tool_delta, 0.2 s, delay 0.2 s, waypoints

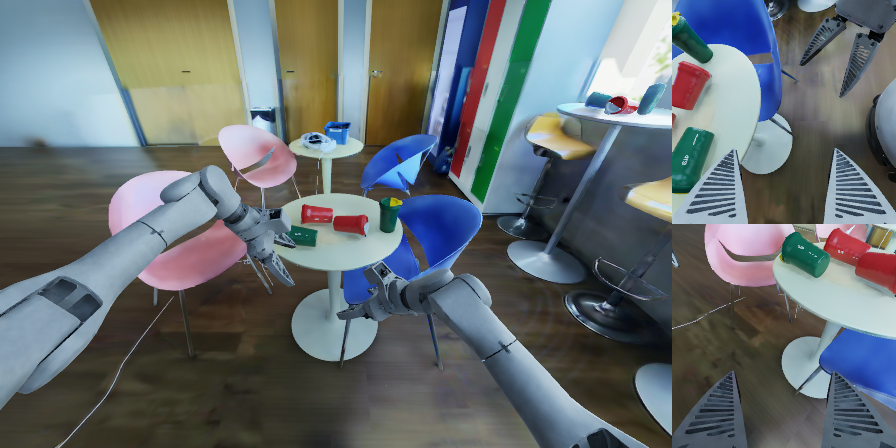R 58 640 551, -45 71 54, 74 -4 67, 119. L -132 532 604, 42 87 27, 5 27 -96, 119. Base. Camera 662, 0 54 84, 100 0 0

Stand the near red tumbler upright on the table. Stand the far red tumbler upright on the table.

R554481454521488460500 L501500500500501500499 B500500500
